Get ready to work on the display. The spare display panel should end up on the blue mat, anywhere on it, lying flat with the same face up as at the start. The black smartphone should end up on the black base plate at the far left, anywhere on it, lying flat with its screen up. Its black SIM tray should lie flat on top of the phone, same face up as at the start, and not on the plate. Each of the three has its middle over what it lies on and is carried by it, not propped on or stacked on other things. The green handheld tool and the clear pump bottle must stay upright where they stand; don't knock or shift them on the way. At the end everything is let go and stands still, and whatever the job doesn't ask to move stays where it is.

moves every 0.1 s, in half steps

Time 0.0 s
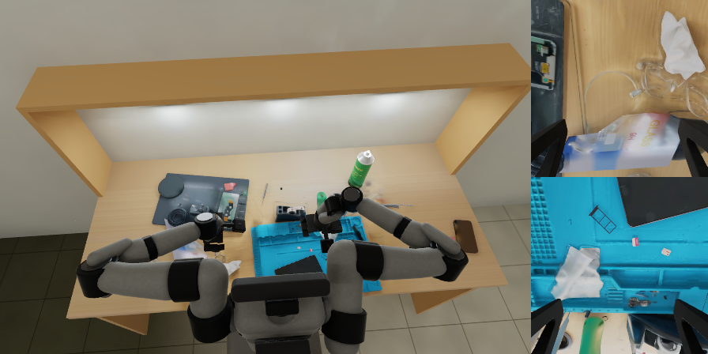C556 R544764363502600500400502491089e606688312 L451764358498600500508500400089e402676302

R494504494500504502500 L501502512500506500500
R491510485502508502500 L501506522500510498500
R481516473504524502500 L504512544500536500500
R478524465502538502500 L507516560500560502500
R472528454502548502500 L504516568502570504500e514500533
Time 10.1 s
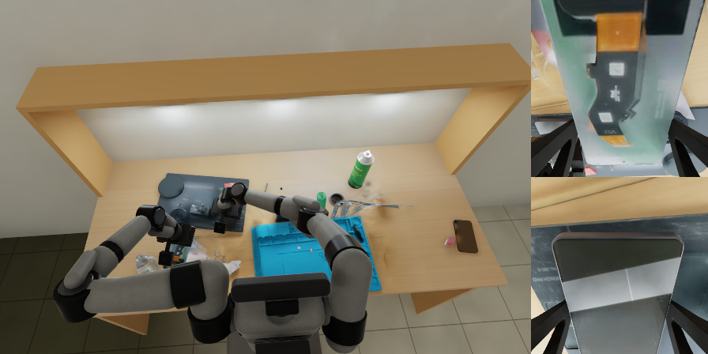C556 R458789396503600509402501519076e530706350 L420761358501599514401499517073e401664288

R490502499500498502517
R492500500500500502513
R494500500
R496500500
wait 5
R496500500
hold
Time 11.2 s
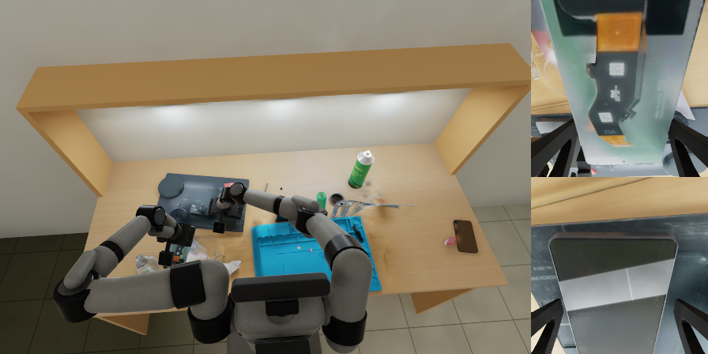C556 R457789396502600509402501519089e530706350 L420761358501599514401499517073e401664288

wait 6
R500490500
R500482500
R508464494
R520450493
R559448483498506498500
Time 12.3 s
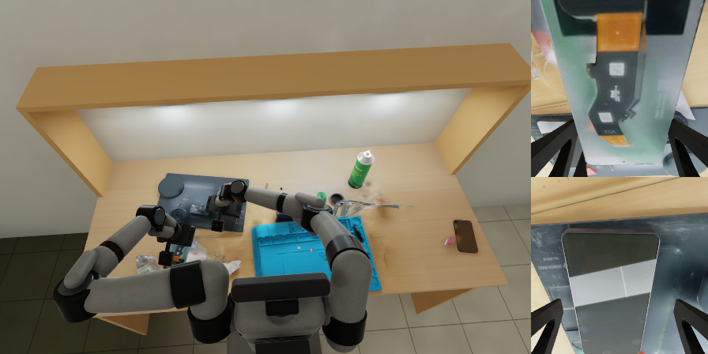C556 R457781394498600509402497518089e536703350 L420761358501599514401499517073e401664288

R590456469498510498500
R622468459496516496491 L510494499
R637476457496520494491 L518486497
R639482452494520494482 L551488491498498500490
R635484449494522496482 L575494486500496500490
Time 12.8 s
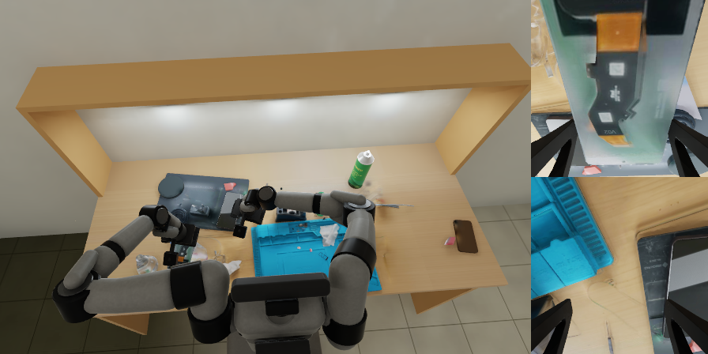C556 R483773382500600507405498531069e564694347 L426760356502599513401500515073e401664289

R633490449496522498482 L607508480500494500490
R631494447496522500485 L623518481500492500490
R631498445494522500490 L631524479500492500490
R631500447494524500500e595460421 L631528479500492500490
R629504445496524500500e585460415 L631534477498492500490
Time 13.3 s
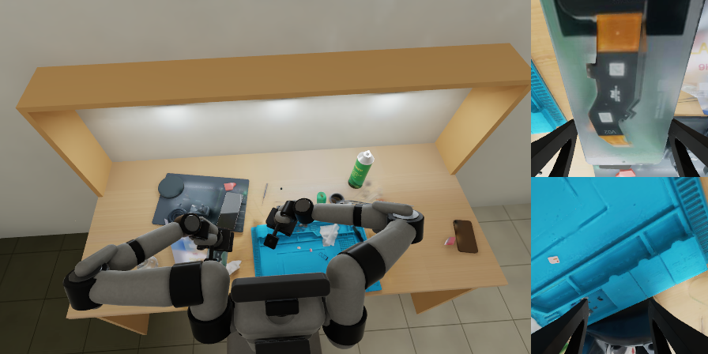C556 R514772369501600504412499547048e588684332 L456765353500599515400499507073e402670296

R627512441496522500500 L634542471496492500490
R625520443496520500500 L632544471496492498490
R621520449496520500500 L634544469496494498490e535574590
R607528452496516500500 L626546471498494500490e549576591
R593534455496514500500 L619546477498496500490
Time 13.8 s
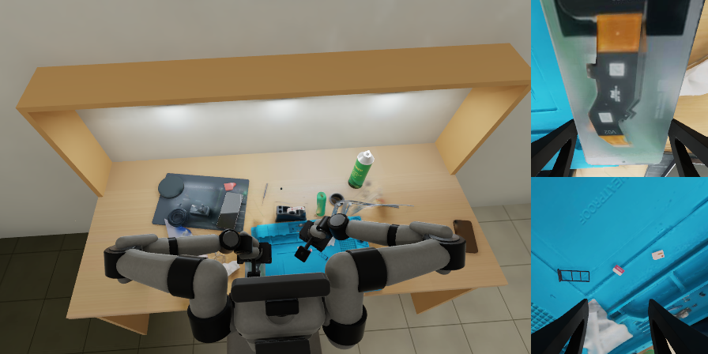C556 R542777357500600501420499560048e601675313 L488777346500599513400500499073e408689316

R568538464498510500500 L601540490502496500490
R552540473498506500500 L585544481498498500490
R531536482 L561542479
R519532487 L543538488500500502490
R507522490 L522530493
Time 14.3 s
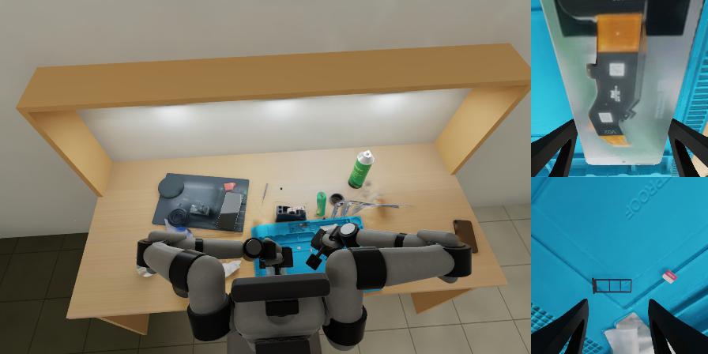C556 R551786353500600501423499563048e602675309 L505786344500599515400501497073e419704326

R504514492 L506528494e516512509
R498506494 L498518498e510502507
R500504496 L498514498
R500502496 L502504500500500500515
R500502496 L502502500500500500515
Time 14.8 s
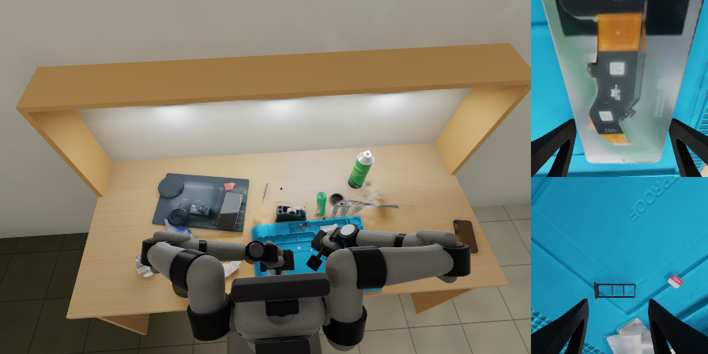C556 R551787352500600501422500563048e602676309 L505790343499599514400500496080e421706327

R500502496 L500500500500500500512
R500502496
R500502496
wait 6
R500502498 L500492498
R500506498 L500482500
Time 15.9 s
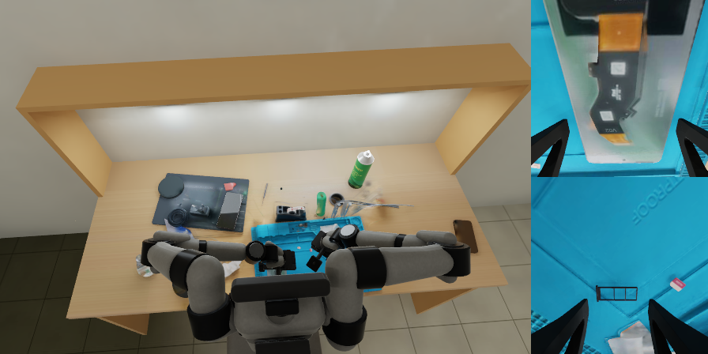C556 R551787352500600500422500563048e602676309 L505790343500599514400500497086e420705326

R498510496 L488464501
R500510498 L478452503
R500510498 L439448509498494504500
R500510502 L411448511496492504500
R500508502 L383450516496488504500
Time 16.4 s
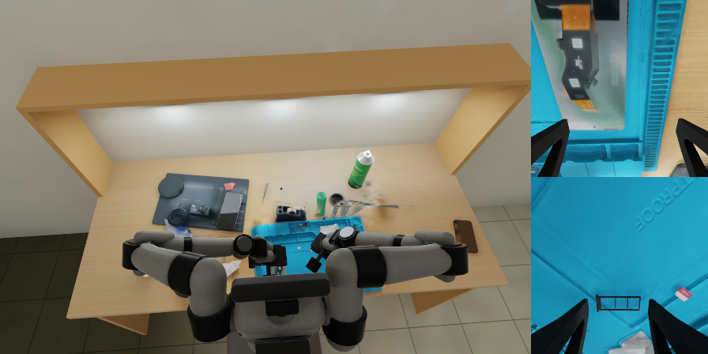C556 R551790351500600500422500563048e602677310 L494779343499599511400500493086e412693320

R500506502 L375450517494486502500e448384421
R500504502 L371452517494486502500e461384416
R500504502 L369452519496486502500
R500504502 L369460513494484502500
R502504502 L367462515494484502500
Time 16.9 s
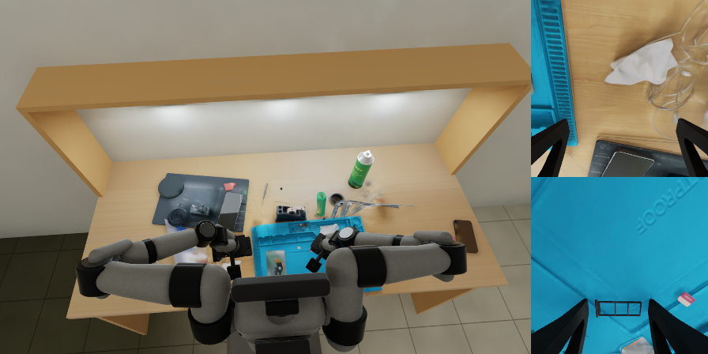C556 R551791351500600500422500563048e602678311 L463768346499600504402500482086e403670300

L369464515496484500500
L373464515496484500500
L385472512494486500500
L399476510496488500500
L422484506496492498500
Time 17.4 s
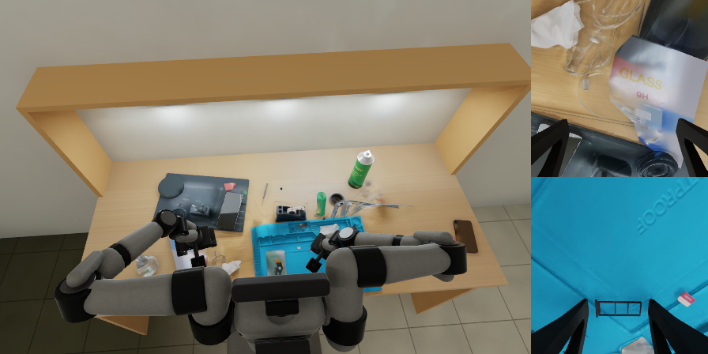C556 R551791351500600500422500563048e602678311 L434762349499600500404499471086e403662288

L436490504496494498500
L454496505
L468500502
L482502499
L488504499
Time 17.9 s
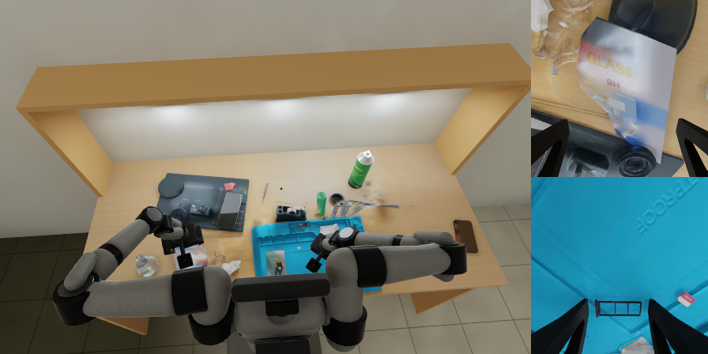C556 R551791351500600500422500563048e602678311 L425761350500600499405500469086e403661287

L494502500
hold
hold
hold
hold
hold
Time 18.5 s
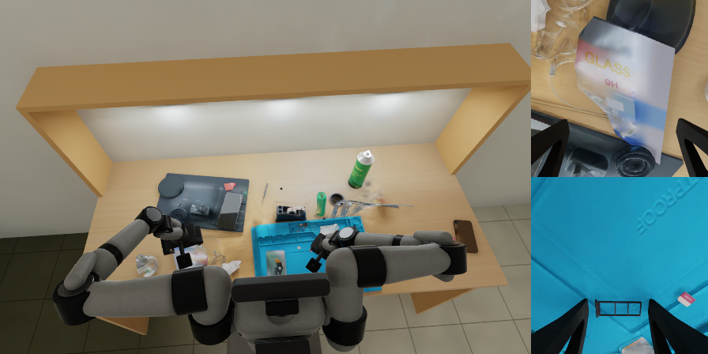C556 R551791351500600500422500563048e602678311 L425761350500600499405500469086e403661287

hold
R500502502500500500495
R500502502502500500495
R500502502500500500492
R502498502502500500492
R502498500502500500492
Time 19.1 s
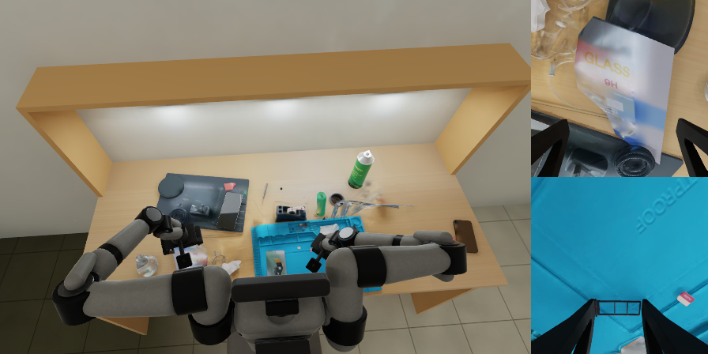C556 R551791351500600500422500563037e602678311 L425761350500600499405500469086e403661287

R502498500500500500492
R500498500500500500492
R500498502500500500495
R500498502500500500495
R500492502500500500506
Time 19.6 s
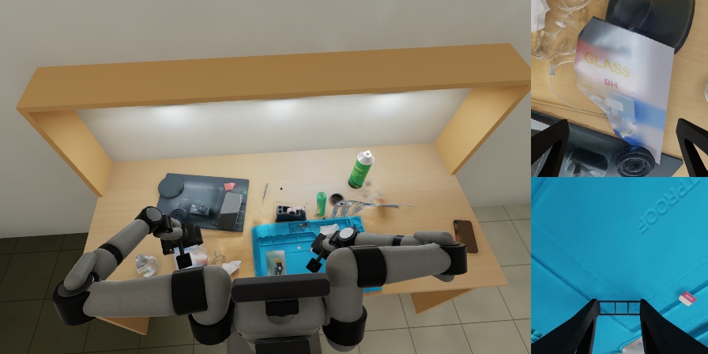C556 R551791351500600500422500563034e602678310 L425761350500600499405500469086e403661287

R500484502
R500474500
R500464500
R502464500
R504470496
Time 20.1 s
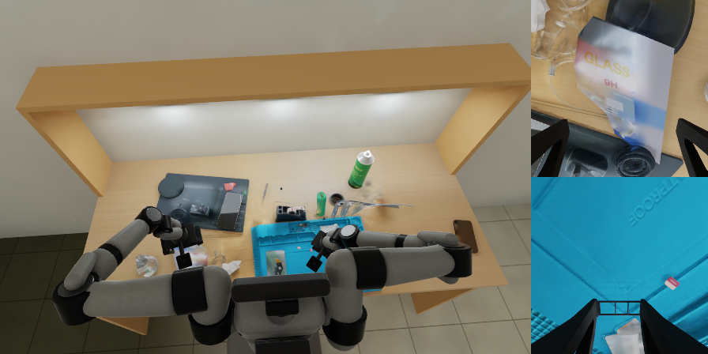C556 R551785352499600502421498562034e602675308 L425761350500600499405500469086e403661287

R502480496
R502486496
R502492496
R500494496
R500496496
R500496496
R500496496
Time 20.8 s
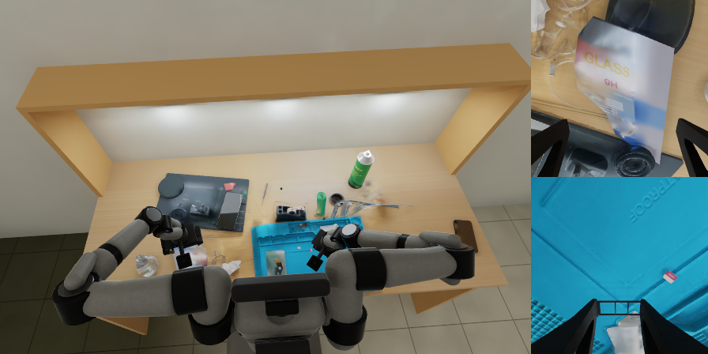C556 R551783352499600502422498562034e603673307 L425761350500600499405500469086e403661287

R500496496
hold
hold
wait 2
R496490502
R494480504
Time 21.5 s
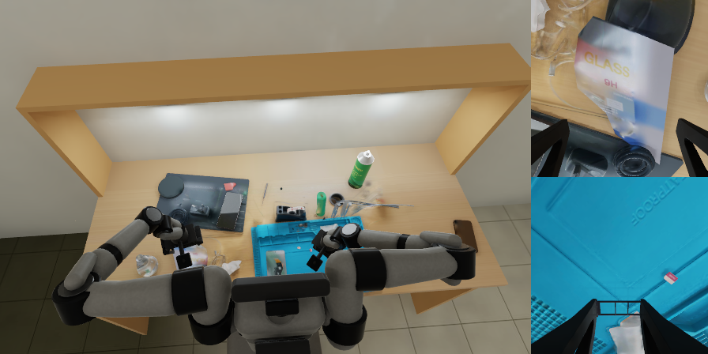C556 R550782351499600500422499562034e602673308 L425761350500600499405500469086e403661287

R469468514
R450460527
R415460543
R391468548
R377478549
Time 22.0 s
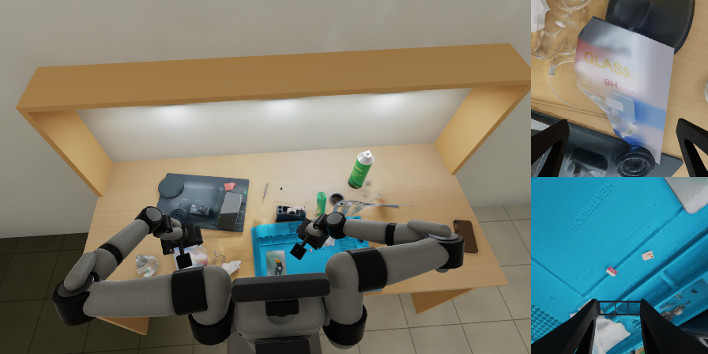C556 R534773359500600500422500563034e598676316 L425761350500600499405500469086e403661287

R375484547
R377494549
R377500549
R373502547
R373502547
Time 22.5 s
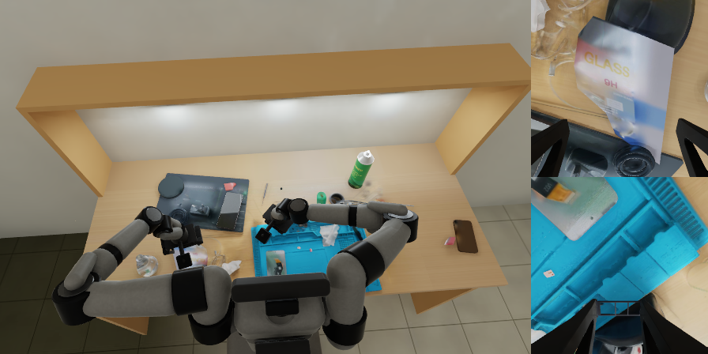C556 R505771373500600501422500563034e582689337 L425761350500600499405500469086e403661287

R373508545
R373510545
R373514547
R373516549
R381520544
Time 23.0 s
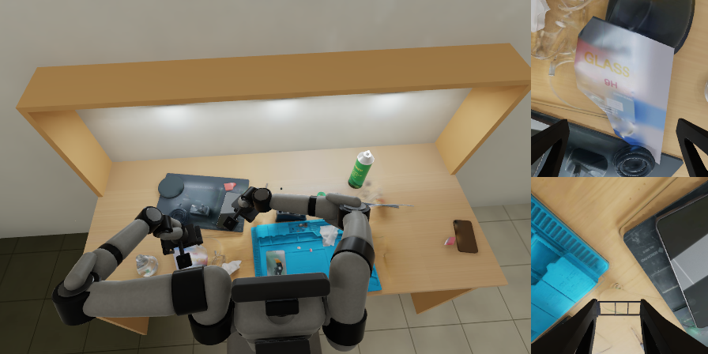C556 R476775386500600500423500563034e557700349 L425761350500600499405500469086e403661287

R388524536
R408528529
R423532522
R447534515
R463534510e450508495
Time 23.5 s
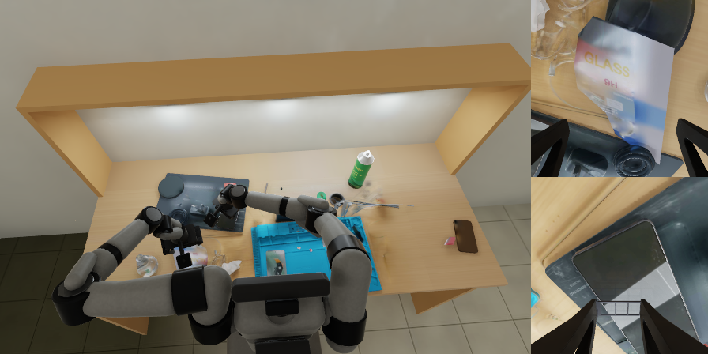C556 R459782392501600499422501563034e537706350 L425761350500600499405500469086e403661287

R478526505e468504496
R490522503
R490516499
R492514500
R496510502502500500515
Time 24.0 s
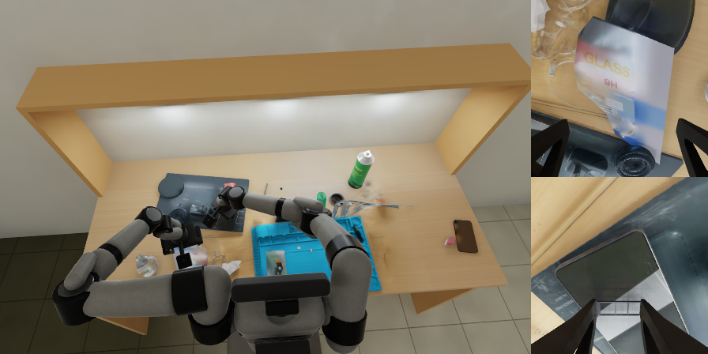C556 R458786392500600499422501563036e533707350 L425761350500600499405500469086e403661287

R496504502504500500515
R494502502504500500511
R496502504
R496500504
R494500504
R496502504
R496502504
R496500504
R496500504
R496502504
R496502504
R496502504
R496500504
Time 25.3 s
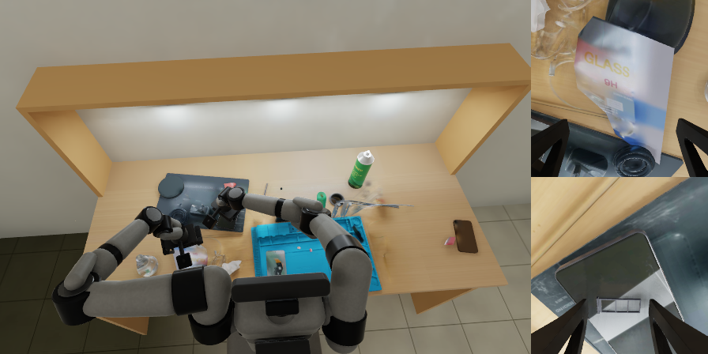C556 R458787392501600499422501563049e533707349 L425761350500600499405500469086e403661287

R496500504
R496500502
R498502502
R498502502
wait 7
R500488502
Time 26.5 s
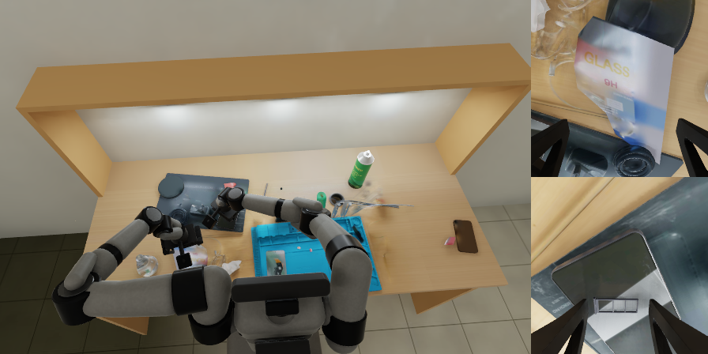C556 R457787392501600500422500563049e533707350 L425761350500600499405500469086e403661287

R500478500
R512456493
R527440489
R559434479
R578432470
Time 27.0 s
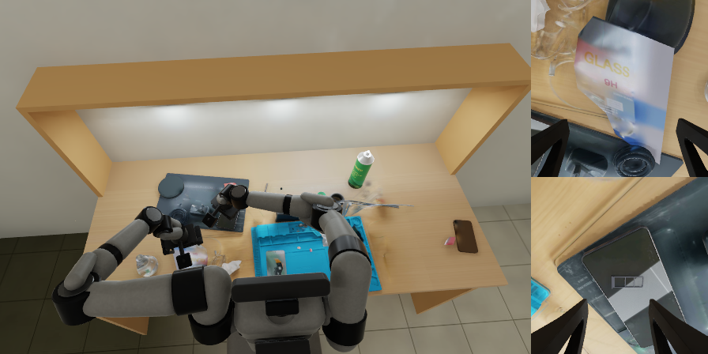C556 R461774388498600502421497562049e542702351 L425761350500600499405500469086e403661287

R578442470
R571452478
R553468481e548454495
R541476484e534458496
R526482493
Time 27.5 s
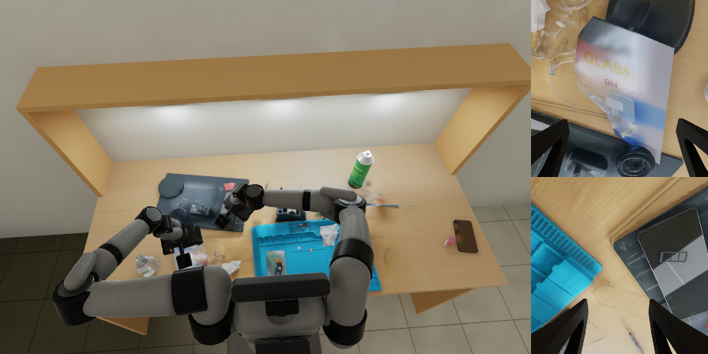C556 R474765382501600501422500562049e555693350 L425761350500600499405500469086e403661287

R516486497
R508494496
R506498498
R504498498
R504498498
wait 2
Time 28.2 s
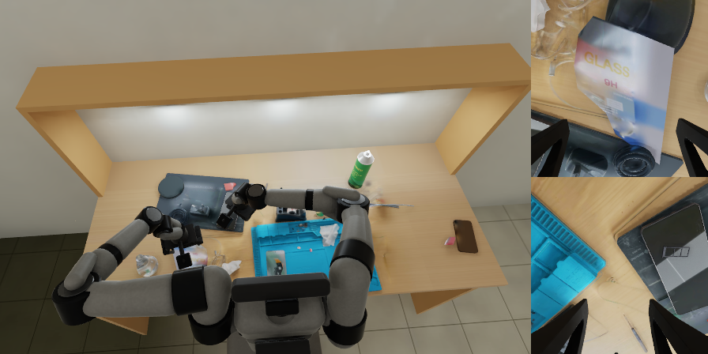C556 R475763382500600501422500562049e557691350 L425761350500600499405500469086e403661287

hold
hold
hold
hold
hold
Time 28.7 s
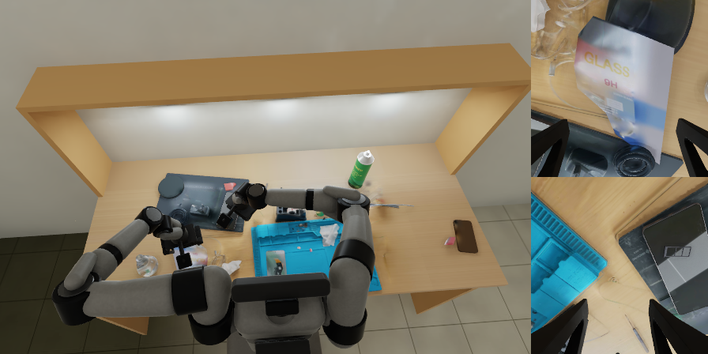C556 R475763382500600500422500563049e557691350 L425761350500600499405500469086e403661287

hold
hold
hold
hold
hold
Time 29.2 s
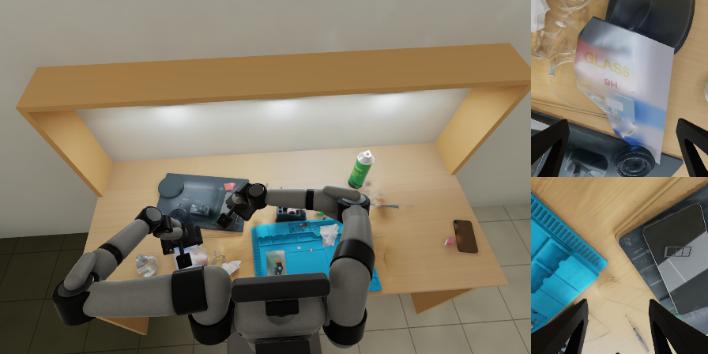C556 R475763382501600500422500563049e557691350 L425761350500600499405500469086e403661287

hold
hold
hold
hold
hold
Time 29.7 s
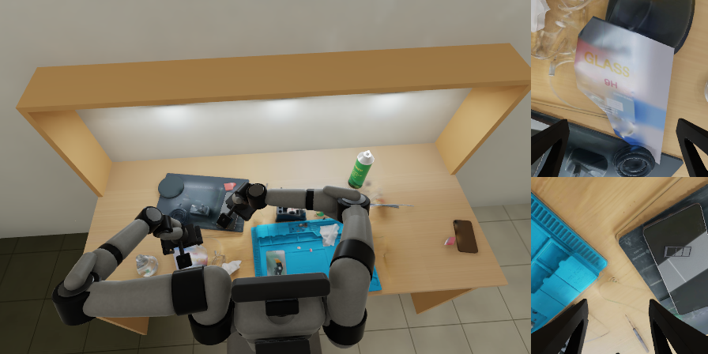C556 R475763382500600500422500563049e557691350 L425761350500600499405500469086e403661287

done
